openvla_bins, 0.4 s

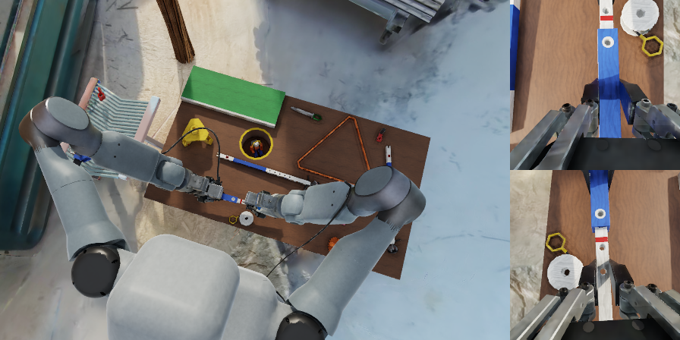R -23 121 1342, -50 3 87, 24 -95 17, 14. L -121 96 1347, 47 29 83, -27 95 -18, 21. Camera 1541, 0 -24 -97

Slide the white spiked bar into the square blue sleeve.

128 128 127 128 128 128 0 132 129 126 128 128 128 46
